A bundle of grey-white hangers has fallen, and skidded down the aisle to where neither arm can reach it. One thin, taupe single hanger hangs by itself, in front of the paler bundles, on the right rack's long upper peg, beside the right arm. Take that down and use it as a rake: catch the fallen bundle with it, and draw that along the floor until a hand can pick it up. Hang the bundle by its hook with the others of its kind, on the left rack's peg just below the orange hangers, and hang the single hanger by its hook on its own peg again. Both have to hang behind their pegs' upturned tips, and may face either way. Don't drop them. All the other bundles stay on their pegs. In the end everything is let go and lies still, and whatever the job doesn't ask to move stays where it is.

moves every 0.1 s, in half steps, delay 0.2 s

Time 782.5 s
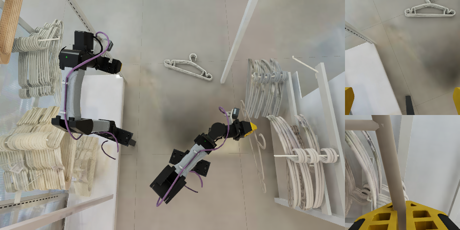C573 R574718298599498513496401516003 L411704375519588543593498463093

R445544543511478519498 L525498493501516497461
R446546540512474523498 L549496489504530494461
R444544545514470527498 L571494484506544492481
R443544554514466529498 L582492480507552489500
R441540561514462529498 L584488481509554488500
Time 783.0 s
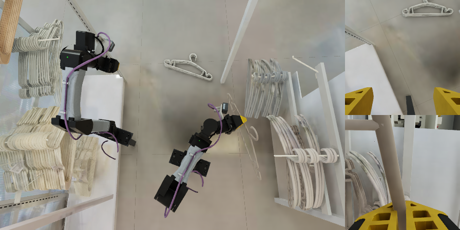C573 R563720309595504531502400507003 L416704374523588541589498455055

R438532566516458528498 L587486482511554488500
R437520569519456525498 L587486482510556486500
R436514571522454526498 L590486484510556486500
R436512571522454526498 L590488485510556486500
R435512574522452526498 L593486487510556486500
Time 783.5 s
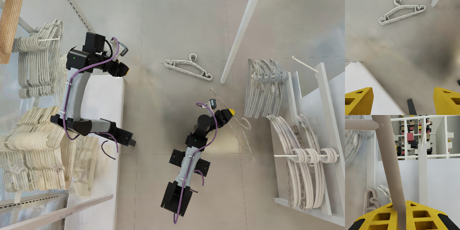C573 R552726322582514555515401502003 L430703370539586534571496430054

R432512577522452526498 L590482485511556483500
R430506579524452526498 L590476485511558483500
R428500580528450526498 L590470485513558483500
R428490578532450525498 L592468485514558480500
R427482576534450524498 L591472481512558481500
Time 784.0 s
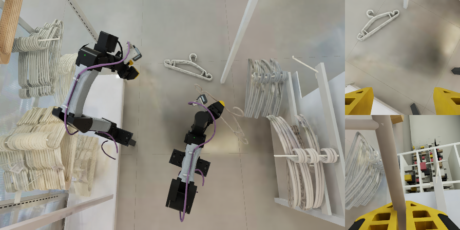C573 R541733336561521576531405502003 L445704367551583521544495411054

R423480578534450524498 L590472479512558481500
R423480578535450526498 L594476478510556482500
R425476575535450526498 L593482476510554482500
R443466554532462519498 L570484482507540483500
R445458549533466516498 L559496488505528485500
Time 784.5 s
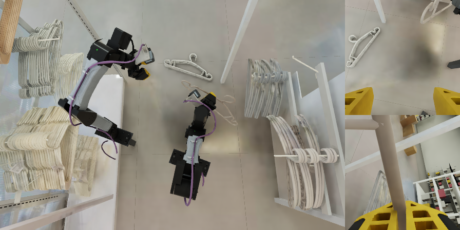C573 R529737350535521592545411503003 L461703363560580505513497401054

R448456544531468515498 L550502493506518487500
R449464543527468516498 L552508492506516487500
R457468534524474513498 L545516495501512491500
R461470528521476512498 L537516498499508492500
R464472523518480510498 L534514499499506492500
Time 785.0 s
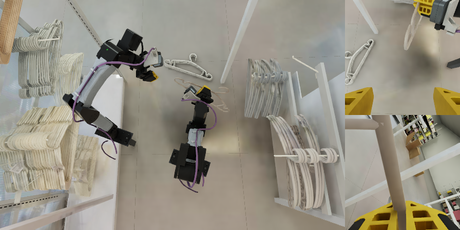C573 R523736358517513598552415502003 L469706362563578501502499400054

R469474519516482509498 L531514498497506492500
R470476517516482509498 L529512498497504492500
R474480516513484508498 L529510498498504494500
R474484516512484509498 L528512496498502494500
R474484516512486509498 L527514497496502495500
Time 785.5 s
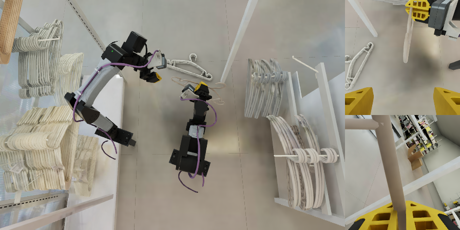C573 R519735362508508599556417502003 L472708362564577501501500400054

R477484512511488507498 L521512499
R481484507508490506498 L517506500
R484484503508492504498 L515502499
R487484500508494504498 L514504497
R489486500506496504498 L514504497
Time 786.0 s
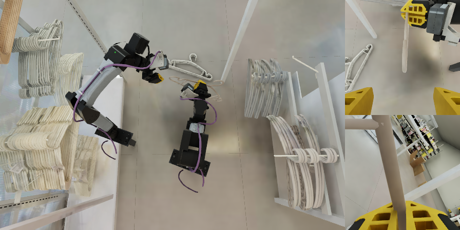C573 R517735364504506600557418503003 L474710362565576501501500400054

R489490500506496504498 L514504497
R489490500504496505498 L514504497
R489490500504496505498 L512504498
R489492500504496505498 L512504498
R489492500504496505498 L510504499
R489492500504496505498 L509502497
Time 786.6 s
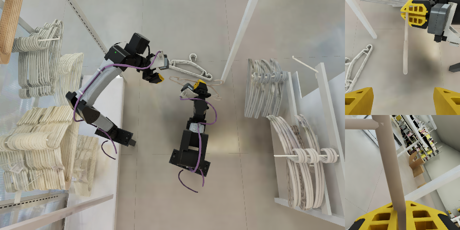C573 R517734364504505600557418502003 L474710362565576500501500400054

R489492500503496503498 L509502497
R489492500503496503498 L509502495
R492492501503496503498 L509502495
R492492501503496503498 L507502495
R492492501503496503498 L508502497
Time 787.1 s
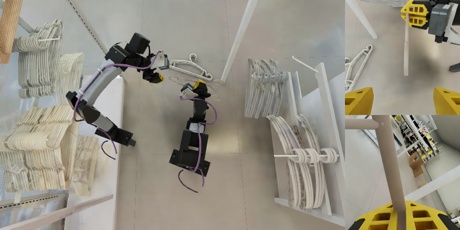C573 R517734364503505600558418502003 L474710362565576500501500400054

R494492500 L508502497
R494492500 L508502497
R494492500 L508502497
R494492500 L508502497
R494492500 L507502495
R494492500 L507500495
R494492500 L504498494
R496492499 L502498495
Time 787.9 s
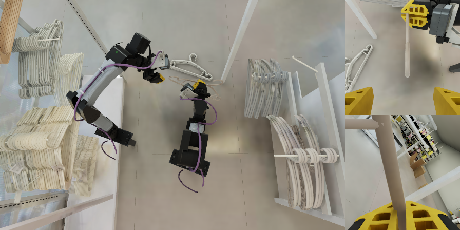C573 R516734364502505600558419502003 L475710362565576500501500400054

R496492499 L503498497
R496492499 L503498497
R496492499 L520518491
R496492499 L535534486
R496492499 L531532487
R496494499 L531526498501500497483
R497494499 L530520508503498497483
R498494501 L530526508504498499491
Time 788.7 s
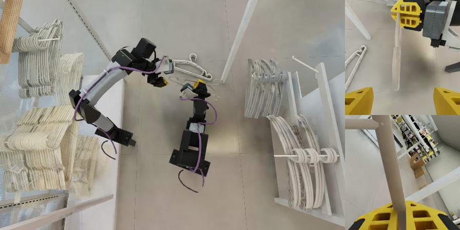C573 R516734364502504600559419502003 L479716359565576496498497400046

R498496501 L524526509
R500496500 L518520510
R500496500 L517514511504496499500
L514514510504496501500
R500496500 L513516508
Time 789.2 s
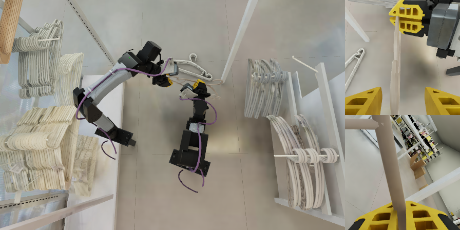C573 R516734364502504600559419502003 L484720359566575496498497400037

L512516509
L510516509
L510516509
L507512508
L503506508
